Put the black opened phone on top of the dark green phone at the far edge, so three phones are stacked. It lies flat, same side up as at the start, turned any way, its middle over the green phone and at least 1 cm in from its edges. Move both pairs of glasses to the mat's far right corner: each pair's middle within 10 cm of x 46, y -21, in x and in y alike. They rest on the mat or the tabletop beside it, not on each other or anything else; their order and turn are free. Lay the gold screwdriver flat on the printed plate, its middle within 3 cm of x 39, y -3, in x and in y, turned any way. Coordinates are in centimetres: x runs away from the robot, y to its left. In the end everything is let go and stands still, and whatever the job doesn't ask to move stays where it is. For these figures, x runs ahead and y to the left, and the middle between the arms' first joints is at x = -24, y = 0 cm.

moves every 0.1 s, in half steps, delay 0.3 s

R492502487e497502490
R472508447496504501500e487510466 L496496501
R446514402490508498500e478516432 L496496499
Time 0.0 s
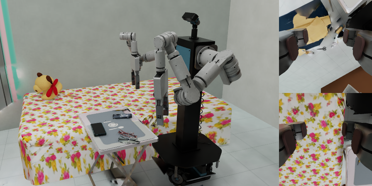C520 R489689813503600501526500404101e490636867 L532665593508600505536492593102e566622577

R429522366488510498500e473520405
R421532342490512498500e471520379
R423540332494510498500e476516360
R430546334500508500500e484510352
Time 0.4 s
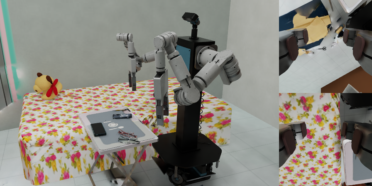C520 R478691795503600495519494402101e486637855 L532665593508600505536492593102e566623577

R445550346504506501500e496504354
R461550367508504503500e504500365
R475548398509502503500e512496385
R489536426509498503500e514496414
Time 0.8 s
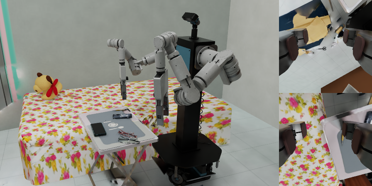C520 R461700763503600494510493401101e483640829 L532665593508600505536492593102e566623577

R495522454506498502500e511496447
R500510477e506500477
R503504492
R501502496
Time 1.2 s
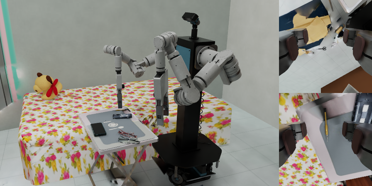C520 R457708746501600500509500400101e484639810 L532665593508600505536492593102e566623577

R501502496
R501502496
R501502496
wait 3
R492516499500492500500e497500508
R478544501500480500500e495500519
R476552506500480500500e496500524
R489526507502492501500e498500512
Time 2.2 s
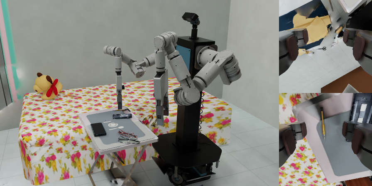C520 R456709745500600499512499401101e485639809 L532665593508600505536492593102e566623577

R499506504
hold
hold
hold
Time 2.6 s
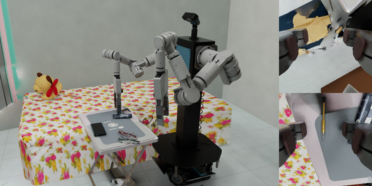C520 R453716746500600500521500402101e484639812 L532665593508600505536492593102e566623577

R499504502500500500477
R501508503500500500477
R502506501
R502506501500502500477
R501506503500502500478e511516493
R504506501500500500481e512518491
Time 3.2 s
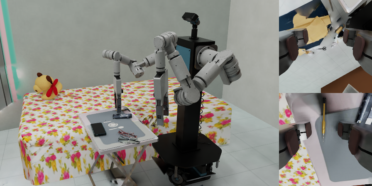C520 R454717746500600500521500402078e485640811 L532665593508600505536492593102e566623577

R507504498499500497476
R502504501
R500504500500500500507
hold
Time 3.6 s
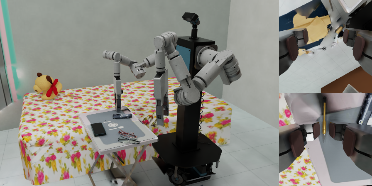C520 R454718746500600500520500402024e486642811 L532665593508600505536492593102e566623577

R502502501e509512493
R500502500500500500505e510512491
R503504497
hold
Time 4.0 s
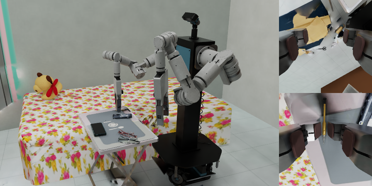C520 R453718747500600500520500402033e486642811 L532665593508600505536492593102e566623577

hold
R500502500500500500505
hold
R499502502
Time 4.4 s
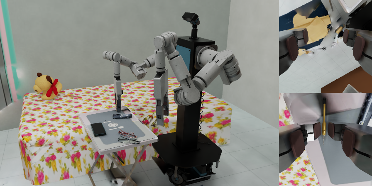C520 R454719746500600500520500402033e487643810 L532665593508600505536492593102e566623577

R500504500
hold
R499502502
R500504500
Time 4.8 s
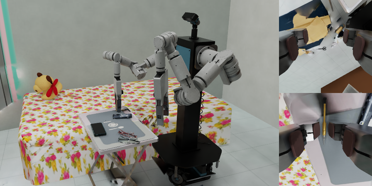C520 R454719746500600500520500402032e487643810 L532665593508600505536492593102e566623577

hold
R500500500
hold
R500498500
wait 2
R500502500500500500495
R500504500500500500495
R499506502
R500506500500500500495
R500504500500500500494
R500500500
R500500500
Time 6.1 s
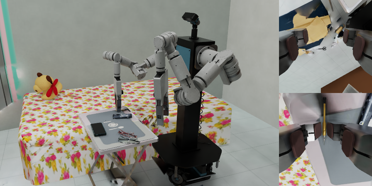C520 R454719746500600500520499402017e487644810 L532665593508600505536492593102e566623577

hold
hold
hold
hold
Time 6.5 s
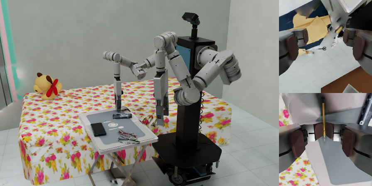C520 R454719746500600499520499402019e487644810 L532665593508600505536492593102e566623577

R500498500500500500509
R500494500500500500508
R500490500500500500512
R500490500500500500509
R500486500500500500519
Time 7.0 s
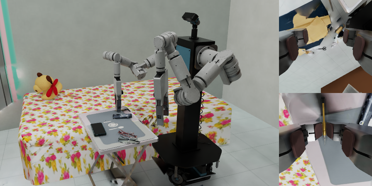C520 R454719746500600500520500402025e487644810 L532665593508600505536492593102e566623577

R500480500500500500515
R498486499500500500505
hold
hold
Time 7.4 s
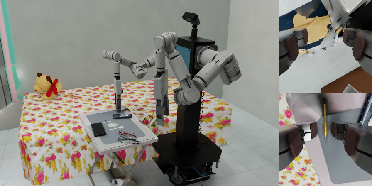C520 R454717747500600500520500402052e487643810 L532665593508600505536492593102e566623577

hold
hold
hold
hold
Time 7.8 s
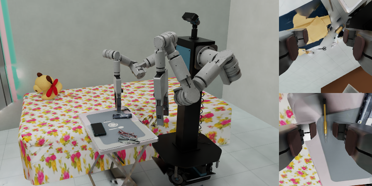C520 R454716747500600500520500402052e486642810 L532665593508600505536492593102e566623577

hold
hold
hold
hold
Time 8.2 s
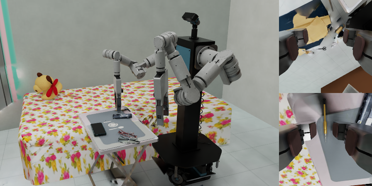C520 R454716747500600500520500402052e486642810 L532665593508600505536492593102e566623577

hold
hold
hold
hold
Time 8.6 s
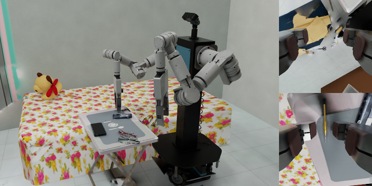C520 R454716747500600500520500402052e486642809 L532665593508600505536492593102e566623577

hold
hold
hold
hold
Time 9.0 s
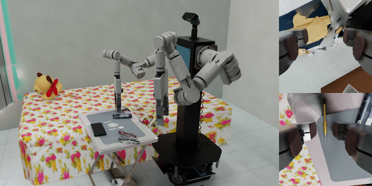C520 R454716747500600500520500402051e486642809 L532665593508600505536492593102e566623577

hold
hold
hold
hold
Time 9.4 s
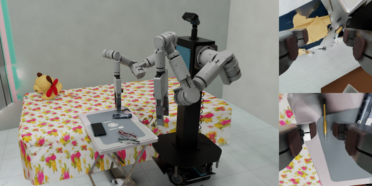C520 R454716747500600500520500402051e486642809 L532665593508600505536492593102e566623577

hold
hold
hold
hold
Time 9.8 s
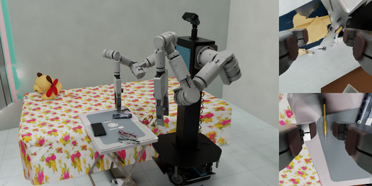C520 R454716747500600500520500402051e486642809 L532665593508600505536492593102e566623577

hold
hold
R501504498500498500495
R501510498500496500500
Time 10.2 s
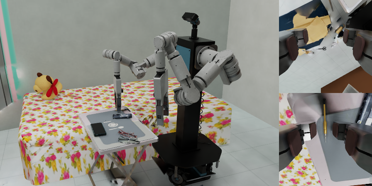C520 R454716747500600500520500402050e486642809 L532665593508600505536492593102e566623577

R500506500500496500505
R502504501500496500493
R500506500500494500495
R501506498500494500496
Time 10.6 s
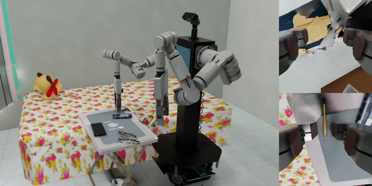C520 R454716746500600500522500402044e486642809 L532665593508600505536492593102e566623577

R501504498500494500493
R500504500
R499506502
R500504500
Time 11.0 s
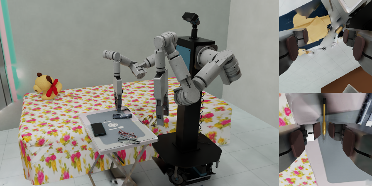C520 R454717746500600500527500404029e487643810 L532665593508600505536492593102e566623577

R500502500
hold
R500502500500500500505
R500504500
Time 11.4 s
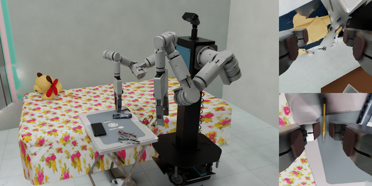C520 R454718746500600500527500404027e487643810 L532665593508600505536492593102e566623577

hold
hold
R500502500500500500505
hold
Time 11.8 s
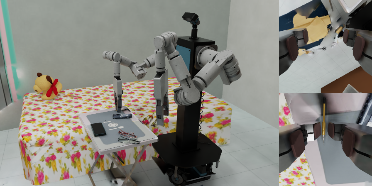C520 R454718746500600500527500404028e487643810 L532665593508600505536492593102e566623577

R500502500
R500504500
hold
hold
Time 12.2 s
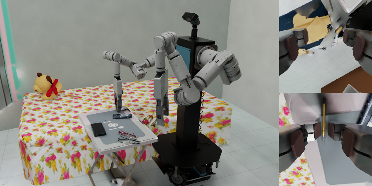C520 R454719746500600500527500404032e487643810 L532665593508600505536492593102e566623577

R500502500
R500504500
R499504502
R500500500
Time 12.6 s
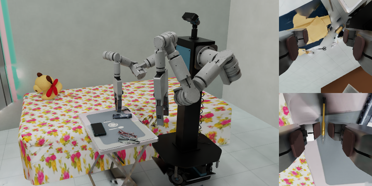C520 R454719746500600500527499404030e487643810 L532665593508600505536492593102e566623577

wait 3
R500502500500500500494
R499504502500500500494
R499504502
R500504500500500500494
R500504500500500500494
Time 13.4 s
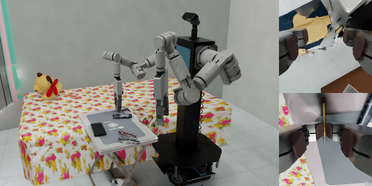C520 R454719746500600499527499404024e487643810 L532665593508600505536492593102e566623577

R500504500500500500506
R500502500500500500495
R500504500500500500495
R500504500500500500506
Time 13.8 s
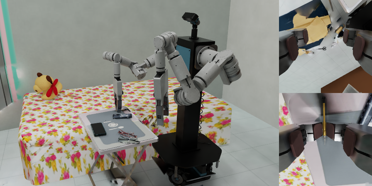C520 R454720746500600499527499404018e487644810 L532665593508600505536492593102e566623577

hold
R500502500
hold
hold
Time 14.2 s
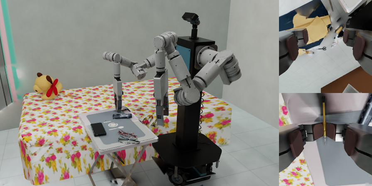C520 R454720745500600499528499404013e487644810 L532665593508600505536492593102e566623577

R500502500
R502504501
hold
R500500500
hold
R500500500
R502498501
R502496501
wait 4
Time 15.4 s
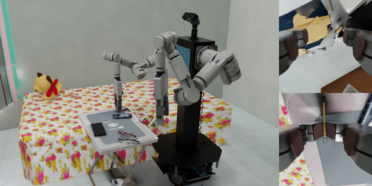C520 R454720745500600499527499404013e487643810 L532665593508600505536492593102e566623577

hold
R500494500
R500488500
R500464500
R498440499
R496432499
R499430497
R499458497e497486484
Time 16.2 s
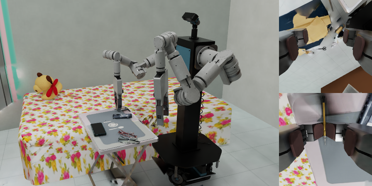C520 R454713746501600500527500404013e486641809 L532665593508600505536492593102e566623577

R497488497e504502489
hold
hold
hold
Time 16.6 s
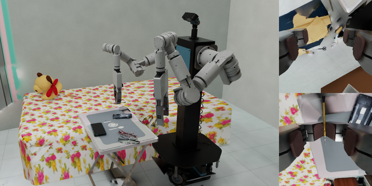C520 R454704746500600499527500404013e484636807 L532665593508600505536492593102e566623577

R495504483497504501500e504502495
R487512436489516502500e509508480
R478522379478532503500e520514463
R473530339471542502500e530518447
R477532322468546499500e534518440
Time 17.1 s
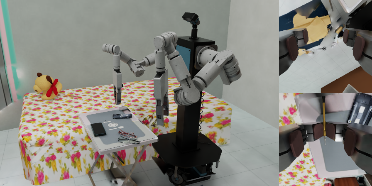C520 R452705740499600496522496402013e485637803 L532665593508600505536492593102e566623577

R483528324467546497500e538518442
R491526342472542496500e539516446
R499522379479532494500e533512457
R505512427487518495500e520506473
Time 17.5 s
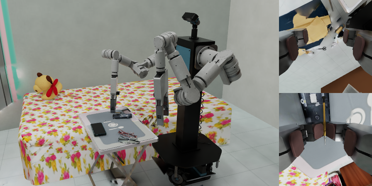C520 R445711704493596474487473405013e491640793 L532665593508600505536492593102e566623577

R506506470494506498500e508504490
R502502494
hold
hold
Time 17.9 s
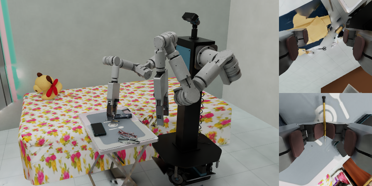C520 R446715686491593465471464411013e496642786 L532665593508600505536492593102e566623577

hold
R502508501 L500500500500500500460
R503518499 L500500500500500500460
R502522501 L499500502500500500492e522480468
R501520503e484494520 L500500500500500500488e528472457
R500512500500500500510e479486522 L505500493
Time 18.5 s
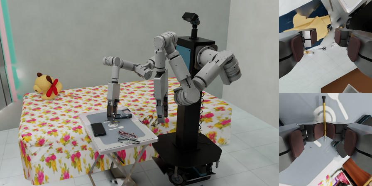C520 R446716686491593465471464411013e496643787 L532665593508600505536492593063e566622576

R492506510504500501510
R497496503502500501512 L499502504e526472465
R497494501500500500509 Le530466458
R499492502500500500505e484486514 L504500495
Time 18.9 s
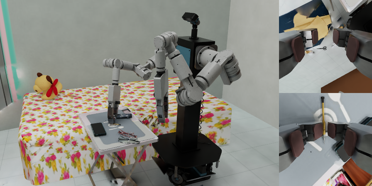C520 R446718685491593465471464411022e494642790 L532664593508600505536493593052e569619572

R499490502e483484513
R495484507
R497476501 Le520478475
R498474499 Le519478477
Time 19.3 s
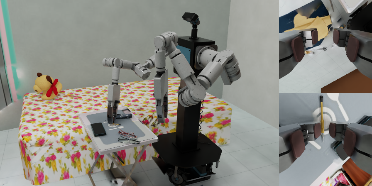C520 R446717686491593465472464411029e492640790 L532665593508600505536493593051e572616568

R498476499 L501500496
R498482499
R500484500500500500540
R500484500500500500540
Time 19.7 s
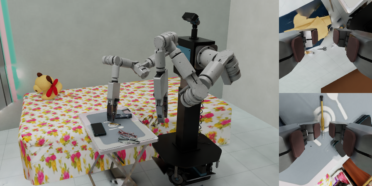C520 R446712686491593466471465411028e491637790 L532665593508600505536493593051e573614566

R500484500500500500540
R500486500500500500533
R501486498500500500514 Le508490490
R500488500 Le508490490
